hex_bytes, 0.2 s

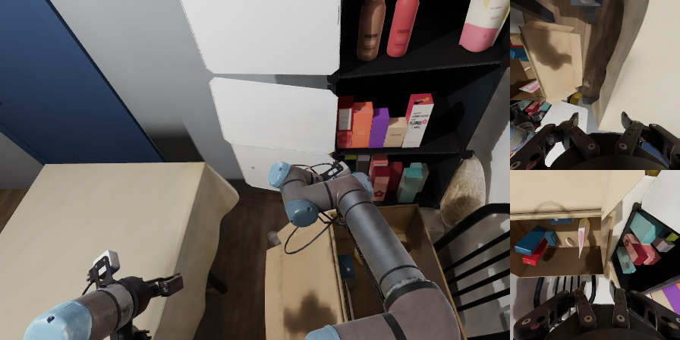R 155 895 488, 76 65 -1, 4 -3 100, 51. L -362 664 212, -1 86 51, -100 1 -5, 88. Camera 1254, -16 79 59, 98 20 0

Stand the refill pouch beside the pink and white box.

92F7848BC8E48168AA6EC800800800800800800000
